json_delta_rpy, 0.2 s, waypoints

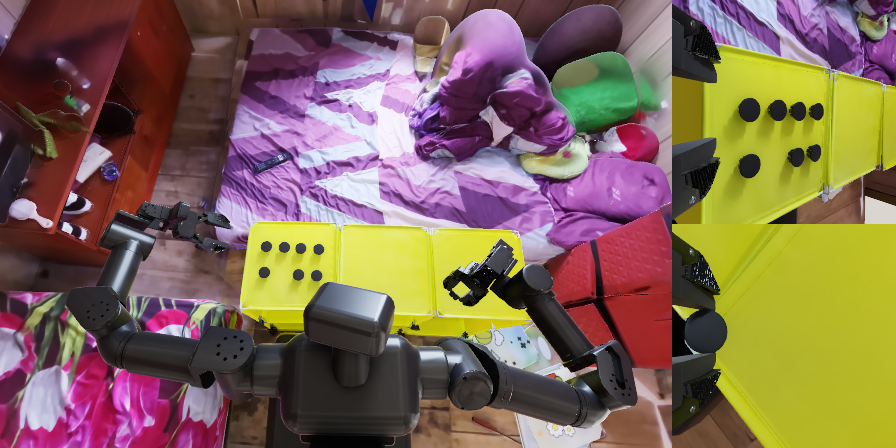R 230 -355 60, -16 13 -98, -70 -72 2, 39. L 389 385 116, 0 -77 -64, -100 1 0, 51. Camera 14 34 1181, 37 0 -93, 2 -100 1

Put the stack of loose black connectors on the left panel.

{"right": {"position": {"x": 17.3, "y": 120.4, "z": 20.0}, "rotation": {"roll": -7.6, "pitch": -9.2, "yaw": 21.5}, "grip": 0.00}, "left": {"position": {"x": 0.0, "y": -0.7, "z": -0.3}, "rotation": {"roll": -0.1, "pitch": 0.0, "yaw": 0.0}, "grip": 0.66}}
